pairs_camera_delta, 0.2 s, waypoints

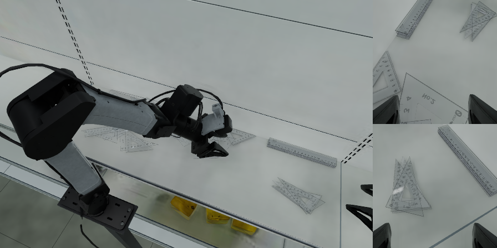R 429 185 639, -56 -15 82, 74 -53 41, 74. L 105 56 739, 83 37 42, -4 79 -61, 61. Camera 725, 0 -58 -82

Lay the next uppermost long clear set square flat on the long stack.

R: position x=+21 y=-6 z=-3 rotation rx=+0.3 ry=+2.5 rz=+2.4 grip=+1 | L: position x=+38 y=+6 z=-12 rotation rx=+1.3 ry=+0.3 rz=-1.2 grip=-3
